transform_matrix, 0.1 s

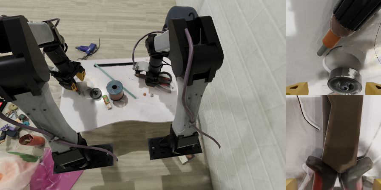R 352 -144 15, -2 0 -100, 95 -32 -1, 67. L 322 219 72, -24 -14 -96, 87 -47 -15, 51. Camera -22 -4 650, 40 -11 -91, -13 -99 7
right matrix: 0.324 0.946 -0.015 0.352 0.946 -0.324 -0.004 -0.144 -0.009 -0.013 -1.000 0.015; gripper: 0.067
left matrix: 0.428 0.870 -0.245 0.322 0.873 -0.468 -0.140 0.219 -0.236 -0.154 -0.960 0.072; gripper: 0.051

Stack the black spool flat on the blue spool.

right matrix: 0.325 0.946 -0.015 0.352 0.946 -0.325 -0.004 -0.144 -0.009 -0.013 -1.000 0.015; gripper: 0.066
left matrix: 0.230 0.965 -0.130 0.317 0.960 -0.247 -0.135 0.197 -0.162 -0.094 -0.982 0.081; gripper: 0.052
